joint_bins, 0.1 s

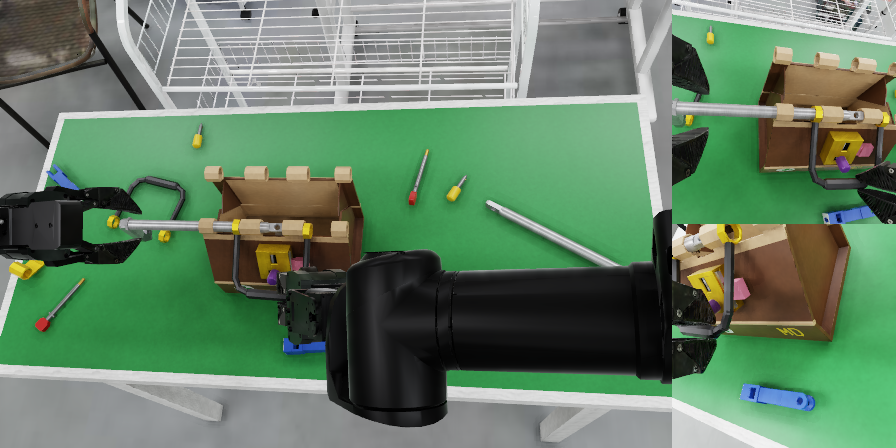R joints -88 -42 107 -130 123 -47 2, 388 19 156, 30 51 -80, -92 -5 -38, 11. L joints -63 77 -72 -132 19 43 -42, 458 220 211, 39 -34 -86, -91 -3 -40, 33. Camera 157 -198 915, 40 19 -90, 10 -98 -16

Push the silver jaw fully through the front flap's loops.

128 128 128 128 128 128 128 0 132 137 128 141 131 101 127 90
